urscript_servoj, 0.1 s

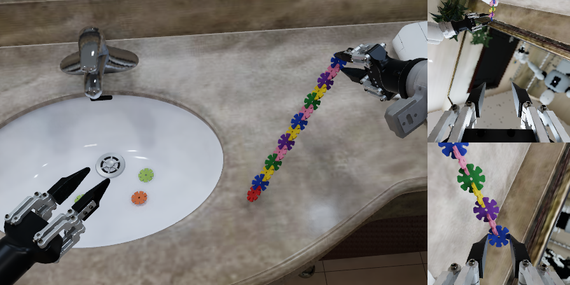R joints -3 35 -35 73 -30 17 -24, 715 -305 160, 72 36 -60, 45 42 79, 31. L joints 27 -12 42 -122 102 27 -3, 459 91 280, 72 -70 0, 64 66 -39, 44. Camera 82 -33 963, 52 -4 -85, -8 -100 0
servoj([-0.0545, 0.6036, -0.6160, 1.2821, -0.5263, 0.3053, -0.4134]) # right
rq_move(178) # right
servoj([0.4729, -0.2118, 0.7406, -2.1308, 1.7773, 0.4634, -0.0573]) # left
rq_move(147) # left

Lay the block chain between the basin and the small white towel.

servoj([-0.0436, 0.6449, -0.6095, 1.1653, -0.4505, 0.3438, -0.4671]) # right
rq_move(211) # right
servoj([0.4736, -0.2120, 0.7397, -2.1308, 1.7773, 0.4630, -0.0573]) # left
rq_move(146) # left
